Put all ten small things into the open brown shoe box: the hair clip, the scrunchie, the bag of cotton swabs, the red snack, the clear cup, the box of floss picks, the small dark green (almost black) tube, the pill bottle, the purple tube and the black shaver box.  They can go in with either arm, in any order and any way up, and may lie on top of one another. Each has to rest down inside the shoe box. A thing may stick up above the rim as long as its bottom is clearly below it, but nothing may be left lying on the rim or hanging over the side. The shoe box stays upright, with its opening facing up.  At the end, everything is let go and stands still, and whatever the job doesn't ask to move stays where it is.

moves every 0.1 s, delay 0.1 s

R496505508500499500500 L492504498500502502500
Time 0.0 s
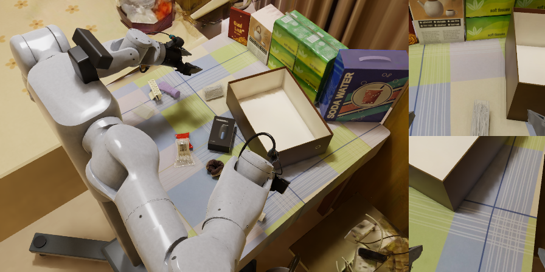C555 R547747385536582545578500437082e497664291 L494747496572559536546498411082e372729459

R491509517500498500500 L483507497500503503500
R481518533499494501500 L468514494501507507500
R474524545499491501500 L457519491501511510500e452449526
R468530556499488502500 L446525491501517514500e447424536
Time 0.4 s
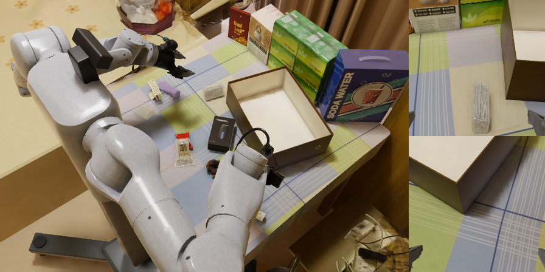C555 R542752395534583545582499442082e503672296 L484752493571564529537500407082e362718463

R466533559498487503500 L439528490502523518500
R464533562499485503500 L437529490501526518500
R464532562500484502500 L437529489500528516500
R464532561500485502500 L435531490499526514500
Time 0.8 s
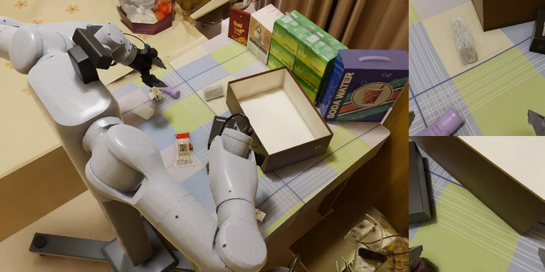C555 R530766418523584548591499459082e514690311 L461762488563578504499506400082e347693471

R464532560500486502500 L435531490498525511500
R467528556500488501500 L443527491497519508500
R471525551501490501500 L450523494497514506500
R478517538501493501500 L465515495498509503500
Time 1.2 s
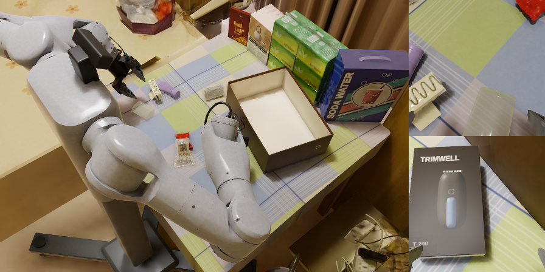C555 R519778439514585551597499475082e518703328 L439772483552584483468501405082e341684467

R485512526500496501500 L476511498499504502500e492509484
R493505514 L489505499e495511487
R497501506
hold
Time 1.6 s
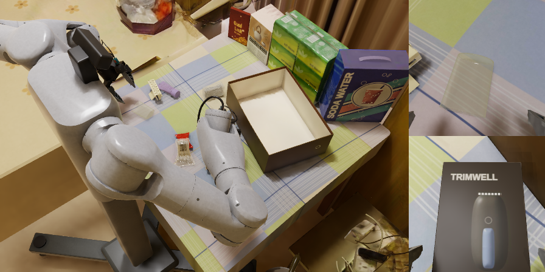C555 R515781446511585551598500478082e519707337 L432775483549585481464500407082e339685463

hold
hold
R502508505
R503516511
R502516511
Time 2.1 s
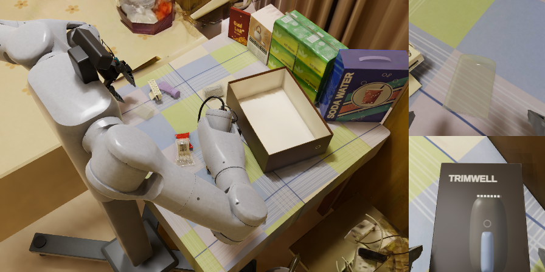C555 R516784447512585551598500478082e518708338 L433775483550585481464500407082e339685463

R500513509
R501511508
R501511507
R500511507
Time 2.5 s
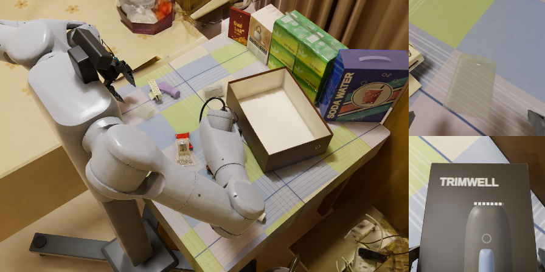C555 R517788451511585551598500478082e518710343 L433775483550585481464500407082e339685463

R500511506
R499507504
R499503501
hold
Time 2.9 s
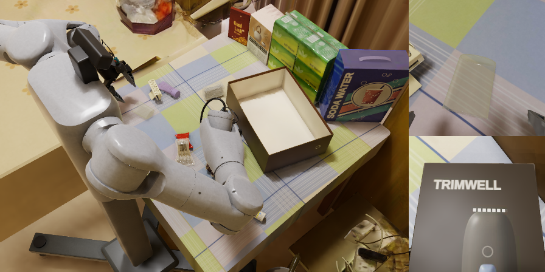C555 R517791452511585551598500478082e517711345 L433775483550585481464500407082e339685463

hold
hold
R499500500500500500460
R499501500500500500460
R500500500500500500460
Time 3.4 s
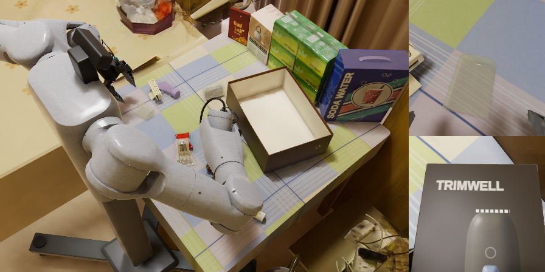C555 R517791452511585552598500478078e517711345 L433775483550585481464500407082e339685463

R500500500500500500460
R500500499500500500460
R499493495
R498486491
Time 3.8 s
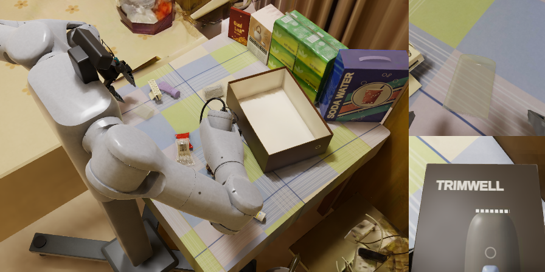C555 R516790452511585551598500478078e518711343 L433775483550585481464500407082e339685463

R497471483
R497460477
R498451473501502499490
R500447472501505499490
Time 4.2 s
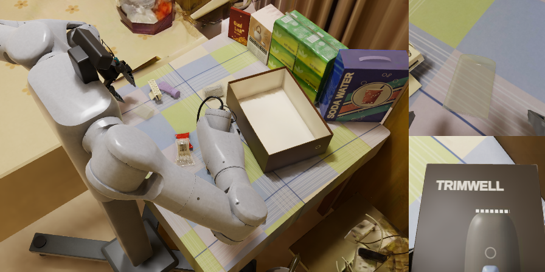C555 R514777443511585551597501477078e519706335 L433775483550585481464500407082e339685463

R505451483500507500490
R511458493500507501490e508479493
R520466510501508500490e511483509
R528471520500509499490
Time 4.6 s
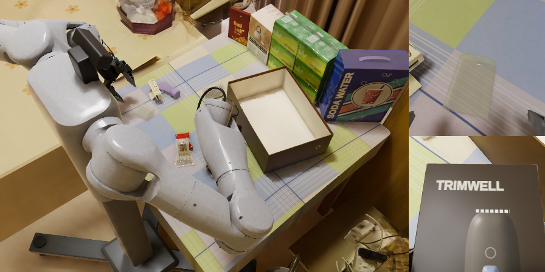C555 R517761439514586548594503467078e521700332 L433775483550585481464500407082e339685463

R533478536500513501490
R537482547501515501490
R540485554502517501490
R540486556502518502490e504494560
